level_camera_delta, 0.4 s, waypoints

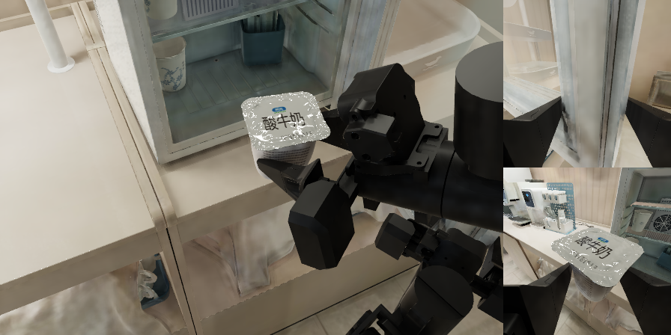R 30 303 272, -81 29 50, 52 -2 85, 52. L 296 528 321, 61 2 79, 79 0 -61, 69. Camera 615, 0 77 63, 100 0 0

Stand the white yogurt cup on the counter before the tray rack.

R500500498500500500496 L502500500500499500517
